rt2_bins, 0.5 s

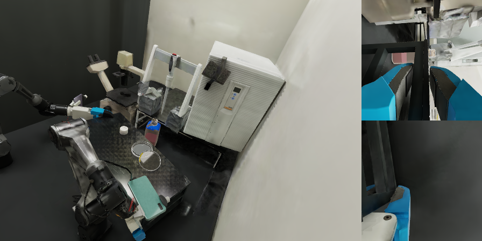R 60 -431 26, 27 -24 -93, -56 -82 5, 16. L 427 38 146, 59 -80 -7, -1 -10 99, 25. Camera -244 -537 790, 81 21 -55, 40 -88 24

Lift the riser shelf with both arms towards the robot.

0 127 127 131 128 129 126 151 130 130 133 128 124 126 109
